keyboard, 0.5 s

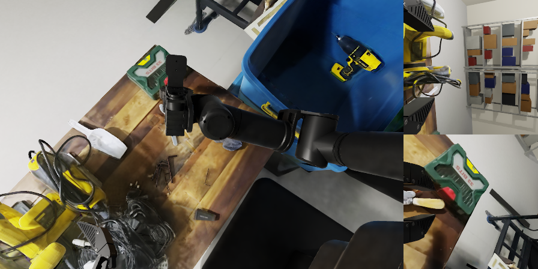R -84 691 368, -14 77 63, 99 15 3, 43. L -283 495 -53, -69 28 67, 70 0 72, 108. Camera 764, 0 95 30, 100 0 0

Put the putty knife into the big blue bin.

R> a5 f42 w10 x5
